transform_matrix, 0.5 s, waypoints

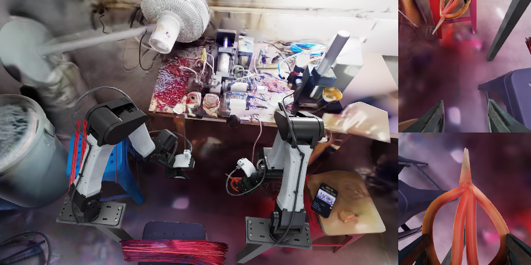R 222 -228 -157, 10 38 -92, 71 -67 -20, 71. L 220 17 -87, -5 -70 -72, -100 6 1, 42. Camera -192 -46 838, 55 3 -83, 10 -99 3
right matrix: 0.693 0.714 0.101 0.222 0.637 -0.671 0.379 -0.228 0.339 -0.198 -0.920 -0.157; gripper: 0.071
left matrix: -0.037 -0.998 -0.048 0.220 -0.715 0.060 -0.696 0.017 0.698 0.008 -0.716 -0.087; gripper: 0.042

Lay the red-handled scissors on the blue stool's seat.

right matrix: 0.125 0.992 0.022 0.213 0.761 -0.111 0.640 -0.123 0.637 -0.063 -0.768 -0.127; gripper: 0.031
